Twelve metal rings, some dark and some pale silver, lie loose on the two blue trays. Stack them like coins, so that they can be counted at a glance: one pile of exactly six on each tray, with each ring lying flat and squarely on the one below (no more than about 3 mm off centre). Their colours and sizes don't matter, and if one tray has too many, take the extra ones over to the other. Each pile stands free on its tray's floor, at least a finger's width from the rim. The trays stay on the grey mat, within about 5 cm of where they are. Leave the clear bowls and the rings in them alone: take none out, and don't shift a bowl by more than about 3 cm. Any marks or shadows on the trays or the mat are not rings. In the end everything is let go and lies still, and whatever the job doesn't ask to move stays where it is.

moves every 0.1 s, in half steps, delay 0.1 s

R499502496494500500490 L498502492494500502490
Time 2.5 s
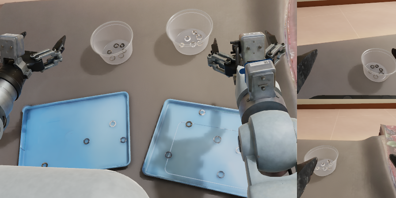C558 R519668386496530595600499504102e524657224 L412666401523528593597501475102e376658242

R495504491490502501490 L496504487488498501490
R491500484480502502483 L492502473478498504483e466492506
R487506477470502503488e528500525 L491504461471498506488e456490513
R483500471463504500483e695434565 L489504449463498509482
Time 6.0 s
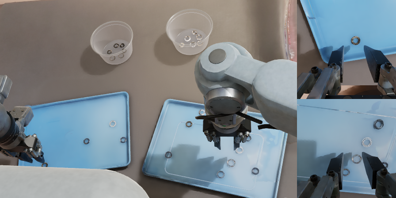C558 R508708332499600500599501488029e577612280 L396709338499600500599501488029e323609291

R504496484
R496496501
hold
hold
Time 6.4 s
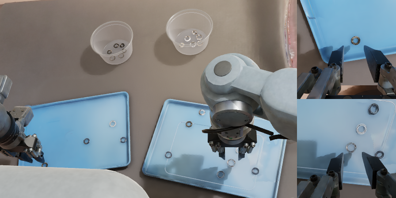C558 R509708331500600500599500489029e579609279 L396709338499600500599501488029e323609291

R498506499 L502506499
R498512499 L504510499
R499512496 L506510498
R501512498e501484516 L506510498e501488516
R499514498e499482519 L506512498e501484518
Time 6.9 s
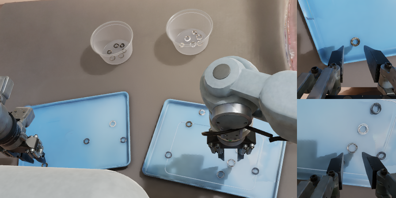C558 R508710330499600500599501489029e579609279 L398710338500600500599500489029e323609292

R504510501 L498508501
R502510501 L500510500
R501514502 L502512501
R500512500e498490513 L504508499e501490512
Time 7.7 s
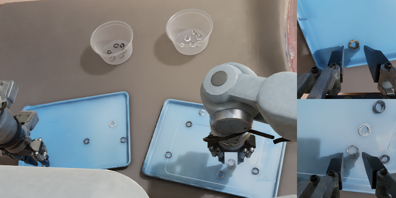C558 R508713330500600500599500489029e579606283 L397714338499600500599501488029e324606296

R502510499 L502508499
R501510498e497492511 L503510497
R499510498e498492513 L503510497e502490514
R502508501 L503510497e502486516
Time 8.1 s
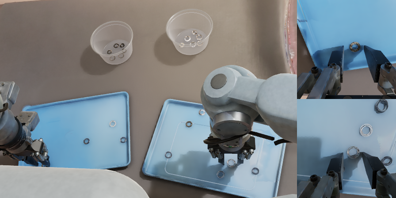C558 R508715330500600500599500489029e579605283 L398715338500600500599500489029e324606297

R500500500 L500500500
L500500500
hold
hold
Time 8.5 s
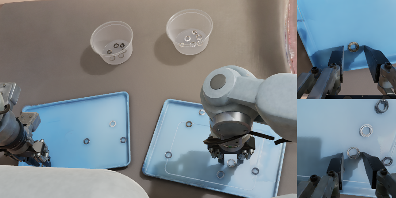C558 R508715330500600500599500489029e579605284 L398715338499600500599501488029e324605298

R500502500
R502506499
R502506499
R500500500
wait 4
R500502500 L500502500
R500502500500500500481 L500502500500500500480
R500502500500500500481 L500502500500500500480
R500502500500500500487 L498502501500500500486
Le499484511
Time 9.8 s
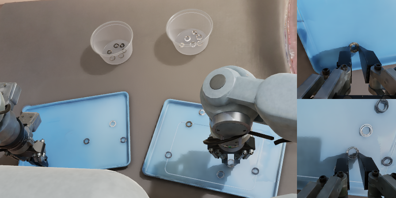C558 R508715330500600500599500489015e579604284 L398716338499600500599501488012e324604299

R500490500e502484508 L500488500e496478509
R500478500e504478507 L499478498
R501470504500500500506 L517472510
R506472507 L537472519
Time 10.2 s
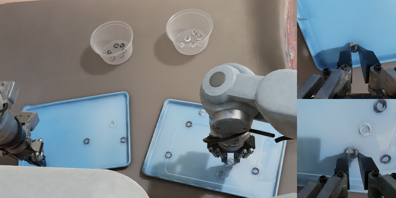C558 R508712330500600499599500489015e579602285 L398713338499600499599501489012e326604302

R509482510 L574476539
R512492513 L596482551
R515498515 L614486563e580530589
R517498516 L617490568e590520595
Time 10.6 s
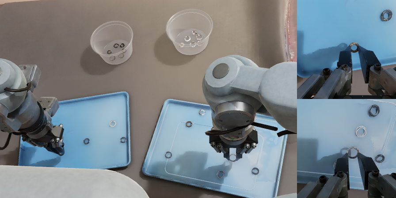C558 R510711332500600499599500489015e580600285 L416710346500600499599500488012e336609313

R515496516 L609496567
R515496516e502482508 L599502561
R512500513e502482508 L571508544
R513504509 L551512533e551488541
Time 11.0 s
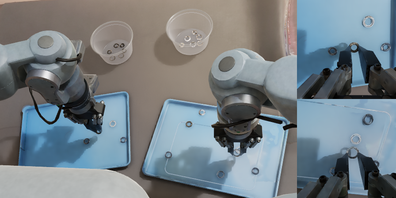C558 R513710335500600500599500489015e580599285 L436710357500600500599500487012e352613327

R505502503 L522508519e524480526
L505500511
hold
hold
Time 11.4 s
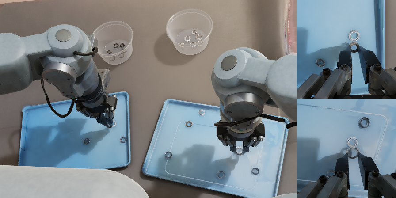C558 R514711335500600500599500489015e580598286 L439711359499600500599501488012e357612331

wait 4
R502506506 L502504508
R504512513 L502512516
R504516515 L501514516
R503518510 L499516513e510484514
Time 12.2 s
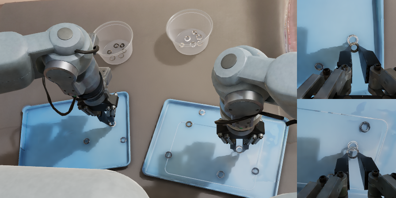C558 R514712337500600500599500489015e579598287 L440712361500600500599500488012e358611331

R501514504 L499514504e508480514
R502510499e497490511 L495508504
R502506499e498488509 L498504501
hold
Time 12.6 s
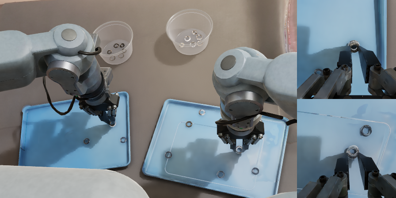C558 R514714337500600500599500489015e579598288 L440714362500600500599500488012e359610333

hold
hold
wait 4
R500500500500500500514 L500500500500498500517
R500500500500500500514 L500500500500498500517
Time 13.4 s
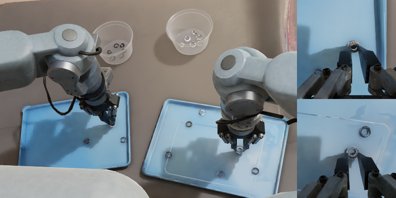C558 R514714338500600500599500489017e579598289 L440714362500600500599500489016e359610333

R500500500500500500510 L500500500500500500513
hold
hold
hold
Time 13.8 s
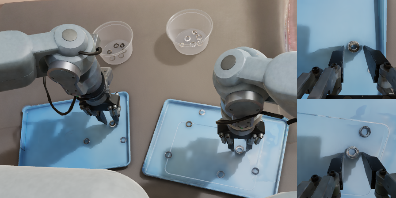C558 R514714338500600500599500489027e579598288 L440714362500600500599500489028e359609333

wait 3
R500488500 L498488501
R500476500 L498476501
R503476503 L514472492
R504484505 L529476483
R509492510 L555482461e532496518
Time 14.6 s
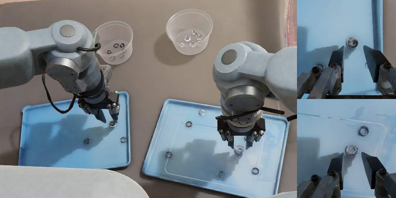C558 R514711338500600500599500489027e579596288 L442711360499600500599501489028e361609334

R515496515 L575484449e546500522
R518498520e500480508 L588488437
R521496521e501478510 L591494432
R520498519 L586502431
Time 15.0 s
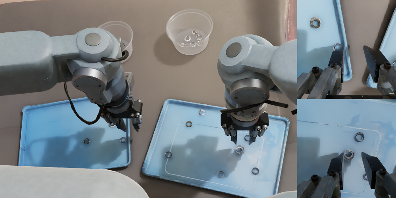C558 R517710341499600500599501489027e579594289 L459708349499600501599501490028e371611338

R518500518 L579508436
R512502513 L558512454
R509502510 L539516470
R506500505e498486509 L514512490e521494507
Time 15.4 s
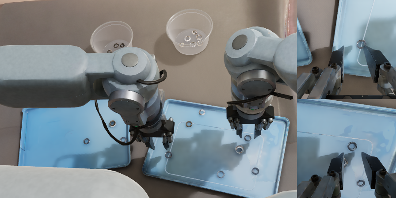C558 R520710344500600500599500489027e579593290 L472710339500600500599500489028e382615339

Re500486506 L503504495e509488508
L497500505
hold
hold
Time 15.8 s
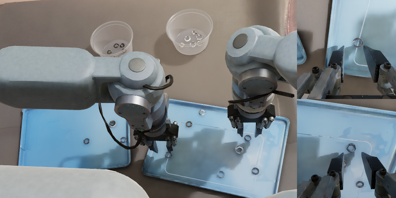C558 R520710344500600500599500489027e579592291 L472711338500600500599501489028e385615340

hold
R499512502 L506512500
R499526502 L512524497
R498528499 L507526496
R501522496 L501522496
R499514498 L500514500
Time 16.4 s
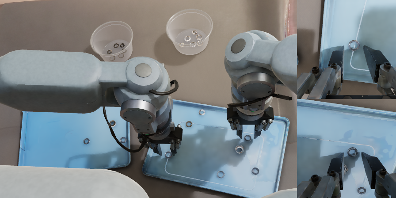C558 R520714345500600500599500489027e578593292 L474714338500600500599500489028e386616339

R501510498e496488514 L499510498
R499506498e496482516 L499506498e504492505
R502504499 L499504498e504490505
R501504498500500500481 L499504498500500500481
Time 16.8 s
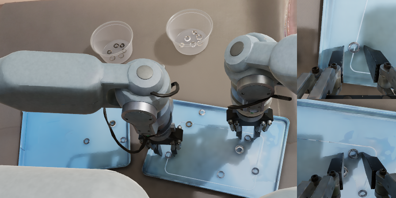C558 R519715345500600500599500489027e577591294 L474715338500600500599500489028e387616340

R501504498500500500481 L499504498500500500481
R501504498500500500487 L499504498500500500487
Re497486511 L499504498
R501490498e498478509 L498492499
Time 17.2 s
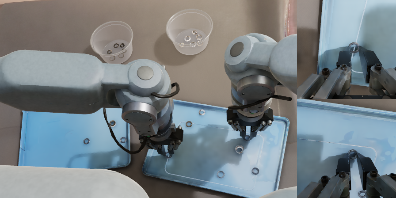C558 R519715345499600500599501489012e577590294 L474715338500600501599500489013e387615340

R501478498 L498478499
R496470495 L486470508
R494470493 L475470522
R487482485 L444478537
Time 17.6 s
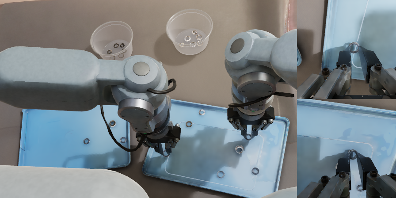C558 R520711344500600500599500489012e578587294 L471712340499600500599501489013e382612340

R484492480 L426482546
R482498472e501492502 L410484557
R482500468e501492502 L406486558
R482496472 L408492558
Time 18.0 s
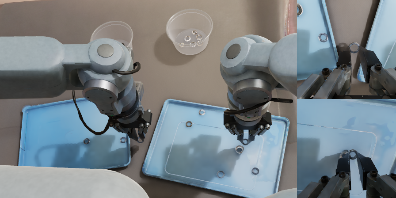C558 R517711339500600500599500488012e578586294 L453709350500600500599500489013e369607338

R482494474 L415496553
R488496479500500500506 L439504540
R491498484 L455510532
R495500491 L479506514
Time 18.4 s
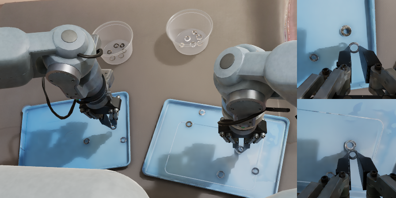C558 R514710336500600500599500489012e579586294 L441710358500600500599500488013e359603335

R496500495 L490502507
R499500496
R499500496
hold
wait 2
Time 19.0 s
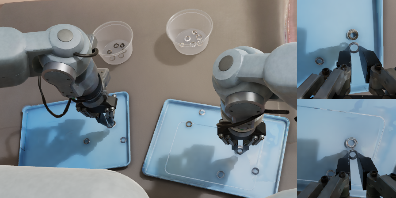C558 R514710335500600500599500489012e579586294 L439710359500600500599500489013e358603335

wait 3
R500506508 L501504510
R501512518 L503512518
R502514520 L503514518
R501512518 L503514512
